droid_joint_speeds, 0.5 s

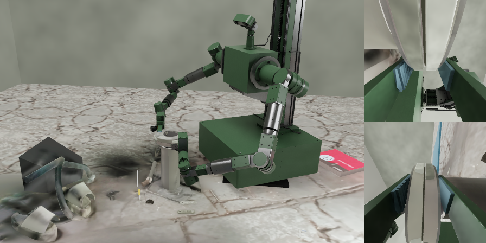R joints 146 -58 -166 -90 -13 -16 164, 492 -30 287, 32 95 -1, 1 -1 -100, 40. L joints -120 -63 153 -72 41 -69 -159, 410 93 289, -31 -95 -1, 0 -1 100, 39. Camera 983 1679 1008, -32 -88 -34, -94 34 0

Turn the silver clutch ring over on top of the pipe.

[-0.06, -0.03, 0.04, 0.09, 0.00, -0.07, -0.04, 1.00, 0.01, -0.04, 0.00, 0.10, 0.01, -0.04, 0.06, 1.00]
